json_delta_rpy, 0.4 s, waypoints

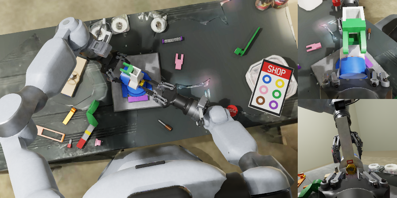R 398 -32 121, 61 79 0, 78 -60 -18, 27. L 442 25 122, -35 -45 -82, -80 61 0, 64. Camera 118 1 1500, 16 -3 -99, -18 -98 0

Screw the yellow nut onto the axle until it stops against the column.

{"right": {"position": {"x": 0.8, "y": 0.8, "z": -0.5}, "rotation": {"roll": 33.1, "pitch": 35.5, "yaw": 10.9}, "grip": 0.25}, "left": {"grip": 0.25}}
